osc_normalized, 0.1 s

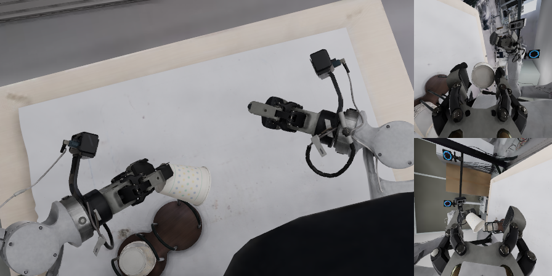R 394 -90 259, 55 80 -24, 11 -35 -93, 95. L 327 108 259, 31 -87 -37, -19 -44 88, 56. Camera 188 57 1151, 19 -5 -98, -25 -97 0

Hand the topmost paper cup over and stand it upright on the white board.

[-0.009, 0.030, -0.004, 0.066, 0.018, 0.011, -0.58, 0.053, -0.032, -0.003, -0.080, 0.033, 0.066, 0.12]
